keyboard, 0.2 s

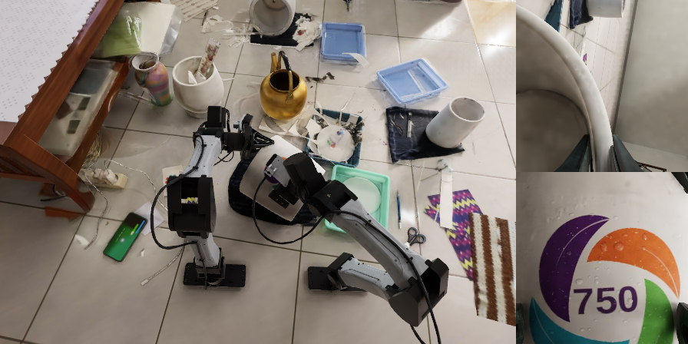R 67 745 382, -31 72 62, 61 -35 71, 98. L 24 735 498, 97 22 8, 21 -97 11, 13. Camera 971, -1 88 47, 100 2 0

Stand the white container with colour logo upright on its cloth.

R> d10 f6 s8 l1 L> d12 r26 s11 i4 e2 x13
